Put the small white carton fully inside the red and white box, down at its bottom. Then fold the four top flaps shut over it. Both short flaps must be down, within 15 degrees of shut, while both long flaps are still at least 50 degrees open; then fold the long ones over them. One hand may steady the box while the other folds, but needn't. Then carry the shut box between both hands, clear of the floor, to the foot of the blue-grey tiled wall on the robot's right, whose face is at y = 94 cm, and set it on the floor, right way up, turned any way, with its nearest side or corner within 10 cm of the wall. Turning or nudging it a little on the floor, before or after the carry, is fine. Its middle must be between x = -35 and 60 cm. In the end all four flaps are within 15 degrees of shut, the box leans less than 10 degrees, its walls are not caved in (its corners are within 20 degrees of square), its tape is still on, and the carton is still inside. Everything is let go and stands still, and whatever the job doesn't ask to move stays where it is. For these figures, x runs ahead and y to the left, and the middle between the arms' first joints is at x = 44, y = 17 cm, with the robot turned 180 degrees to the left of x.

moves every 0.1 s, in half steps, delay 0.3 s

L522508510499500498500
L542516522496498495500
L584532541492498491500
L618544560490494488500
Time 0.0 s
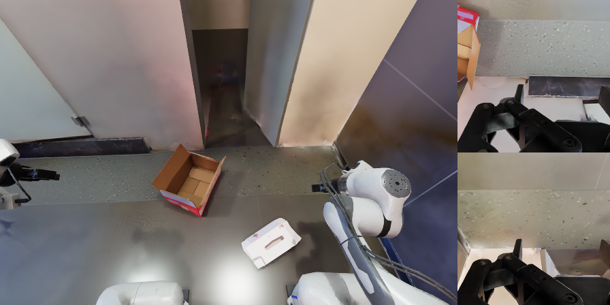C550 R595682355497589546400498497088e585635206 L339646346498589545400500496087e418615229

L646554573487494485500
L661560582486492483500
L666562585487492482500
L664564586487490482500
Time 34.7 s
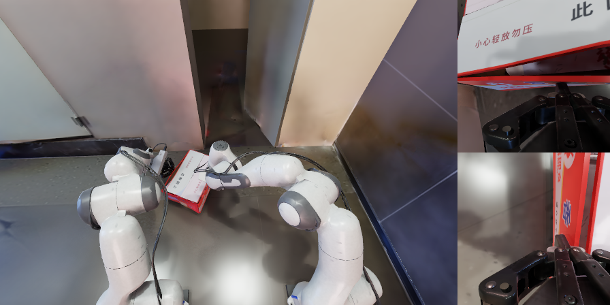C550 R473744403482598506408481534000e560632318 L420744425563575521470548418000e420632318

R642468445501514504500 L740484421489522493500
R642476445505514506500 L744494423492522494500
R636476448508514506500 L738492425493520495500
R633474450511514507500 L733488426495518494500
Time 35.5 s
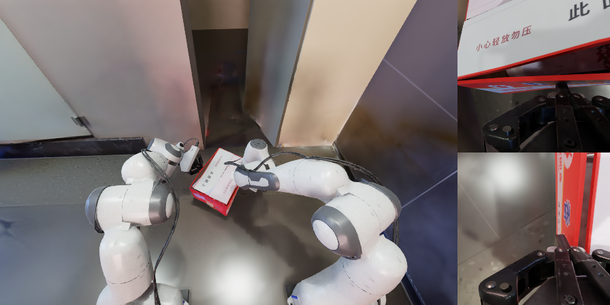C550 R521738390485599504413484547000e575614295 L470737418565575510459547422000e434625310

R631472463511512504500 L729486430494518492500
R631472466511514504500 L729488433494518492500
R628472465511514504500 L728490436495518494500
R628472465511514501500 L730492437496518493500
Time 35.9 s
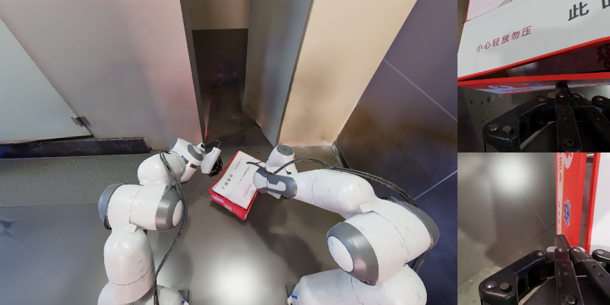C550 R547737383485599505416485552000e579610282 L498736413566575505453547425000e442625310

R625472462511512501500 L729494433495518494500
R626472460510512502500 L729494430495518494500
R626472457508512501500 L728496426495518494500
R624472455508512501500 L727496421495518494500
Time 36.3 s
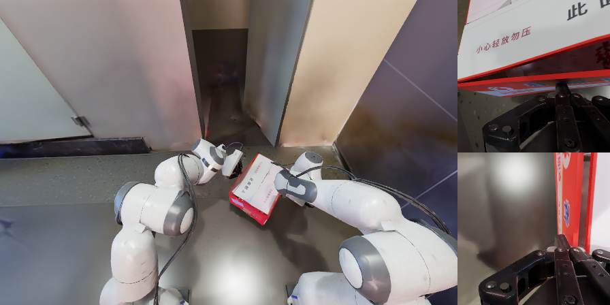C550 R573737374486599507420484558000e582608271 L526735407567574501449547428000e450628310

R622472449506510500500 L724496416493520495500
R623472444504508499500 L722496410493520495500
R619472436503508497500 L721494402495520497500
R618472432502508499500 L720494398496520495500
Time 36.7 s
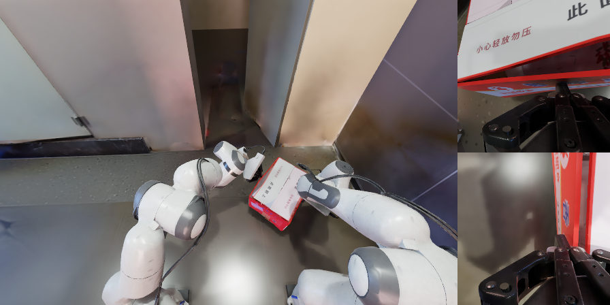C550 R598737365486598510425482564000e583608262 L552736400568573496445547431000e459633311

R617474428502508499500 L719494394496518495500
R616474426500508500500 L718494389496518495500
R614478427500508500500 L715498389496518495500
R613482429498506501500 L715500389496518495500
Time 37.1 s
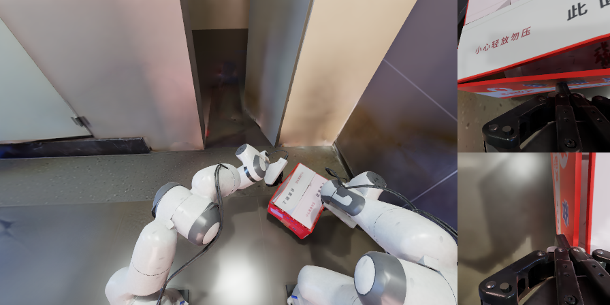C550 R622736353487598512430482569000e584609256 L579736390567573491441547435000e470640311

R591506444498504501500 L692522401496516495500
R573528459497502503500 L666544412495514494500
R534560487 L621570435495512494500
R507586512 L585586452495508494500
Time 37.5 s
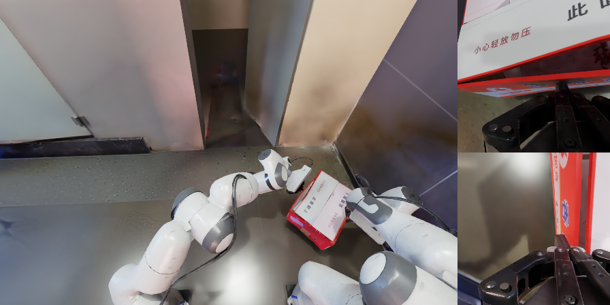C550 R644736338489598515434482573000e585609254 L603737378566574487436546438000e480650310

R488588529 L561580464496506495500
R479584534 L550562469498506494500
R476568531 L547538468499506493500
R478552529 L547520466501508492500
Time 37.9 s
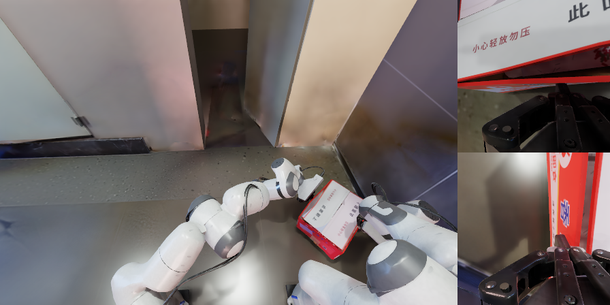C550 R651745332489598514435482574000e590609260 L612751374565574484435545439000e488661310

R492530512 L534500479499508490500
R500500500500500500500 L500500500500500500500
R500500500 L500500500
hold
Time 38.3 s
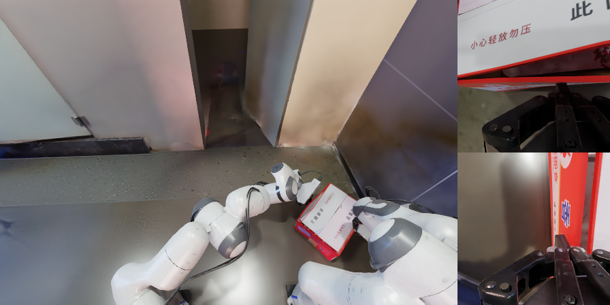C550 R652753332489599513435483574000e595609268 L614757374566574484435544438000e489667311

hold
R511498488 L488500513
R523498475 L477500525
R525472471 L472474529
R524446469 L470448530
R512402480 L474404522
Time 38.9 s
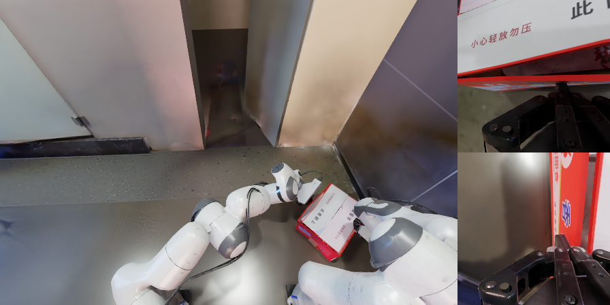C550 R653753331489598514435482574000e595609267 L614757375566574484435544438000e489667312

R500366487 L478368511
R484340493 L467346501
R471328493 L454342495
R461332491499504498540 L436352489498504504540
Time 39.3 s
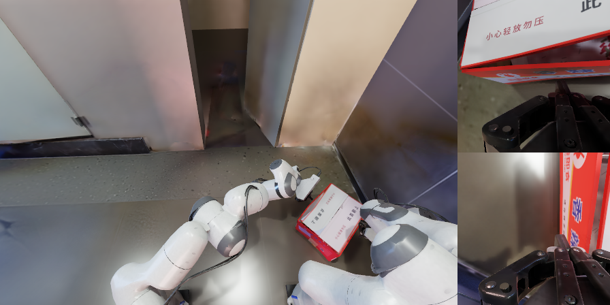C550 R656746328489599513434483573000e591609260 L613748379567573485437546437000e487663312

R456342485496504498540 L423364486498504507540
R462370483496504498540 L422392485498504507540
R469396479493504498540 L427416485498502507540
R483436480493506498540 L442456484498502507540
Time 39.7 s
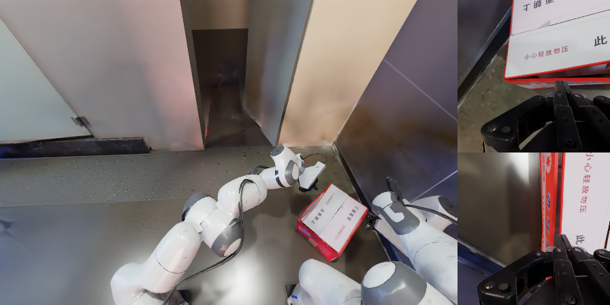C550 R651722330488598516434480572012e579611245 L611724380568572485437547438012e483652309

R493466480490506498540 L455486483498502507540
R500486482489506499540 L464504486498502507540
R503494482489504499540 L471510488498502507538
R504496483489504499534 L474506491500502506529
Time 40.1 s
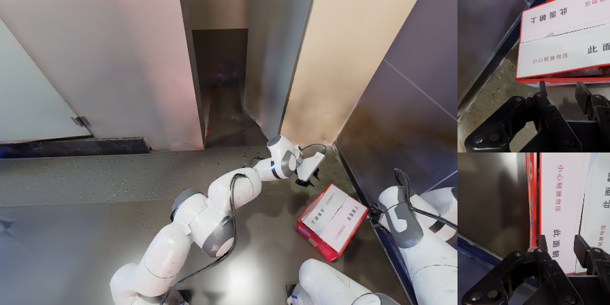C550 R647710329488598518434479572046e572615236 L605712380568572485437547438049e479644307

R507496484489504499525 L476502494500502506520
R505494488490504498517 L478498495500502506510
R506494492494502500508 L483494496
R505498496 L489496496
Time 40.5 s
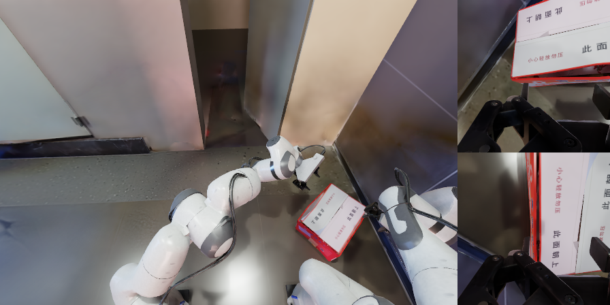C550 R647710328489598516434481573079e572615235 L604714379567573485436545438086e478642306

L497498497
hold
L504502499
L506502500
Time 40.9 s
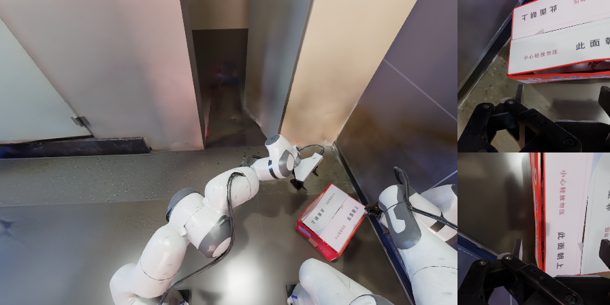C550 R647709327489598514435483574088e571615236 L601713379565574484435544438087e477641306

L506500500
L506500500
L504500502
L504500505
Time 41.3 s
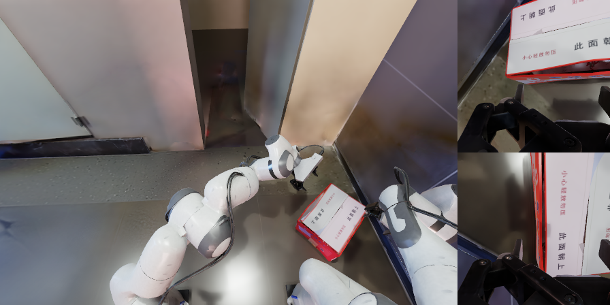C550 R647709327489599513435483574088e572615236 L601713378565574484435544438087e477640306

L504502505
L504502505
L504500505
L504500505
L504500505
L504500505
L504500505
L504500505
L503502503
L503502503
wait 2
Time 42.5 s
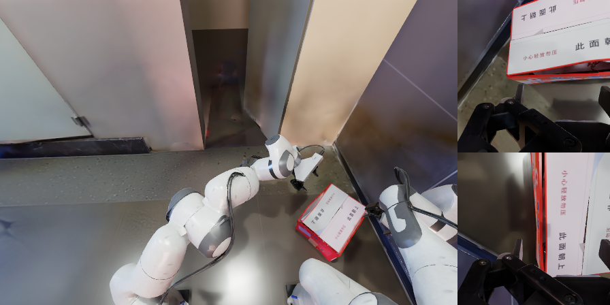C550 R648709327489599513435483574088e572615236 L601713378565574484435544438087e477641306

done
